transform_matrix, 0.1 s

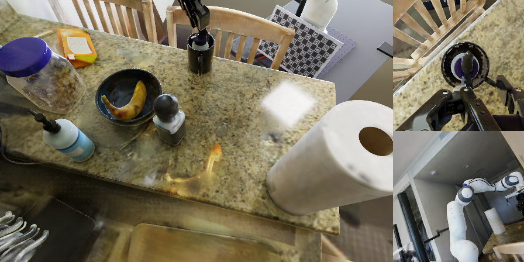R 535 -99 166, -28 7 -96, 20 98 2, 36. Camera 871 272 545, -30 -34 -89, -75 66 0
matrix: -0.939 0.201 -0.279 0.535 0.188 0.979 0.073 -0.099 0.288 0.016 -0.957 0.166; gripper: 0.036

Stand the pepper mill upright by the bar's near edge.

matrix: -0.948 0.226 -0.226 0.572 0.221 0.974 0.049 -0.077 0.231 -0.003 -0.973 0.175
